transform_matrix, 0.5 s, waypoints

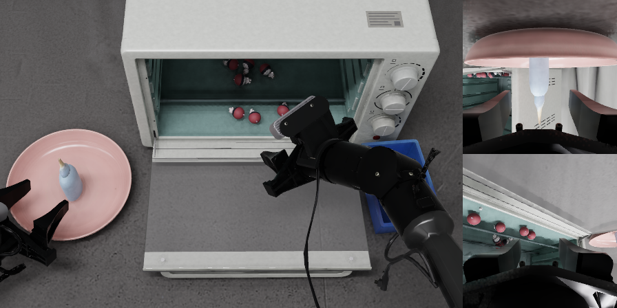R 442 -100 110, 55 49 -68, -66 75 0, 50. L 375 261 73, 80 -50 -31, 53 85 0, 64. Camera -2 -10 894, 48 -1 -87, -1 -100 1
right matrix: -0.509 -0.659 0.555 0.442 -0.445 0.753 0.485 -0.100 -0.737 0.000 -0.676 0.110; gripper: 0.050
left matrix: -0.264 0.532 0.805 0.375 0.168 0.847 -0.505 0.261 -0.950 0.002 -0.312 0.073; gripper: 0.064

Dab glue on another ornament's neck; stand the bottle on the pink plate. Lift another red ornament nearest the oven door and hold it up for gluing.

right matrix: -0.323 -0.859 0.397 0.495 -0.533 0.512 0.674 -0.033 -0.782 0.006 -0.623 0.100
left matrix: -0.263 0.532 0.804 0.375 0.168 0.846 -0.505 0.261 -0.950 0.002 -0.312 0.073; gripper: 0.066
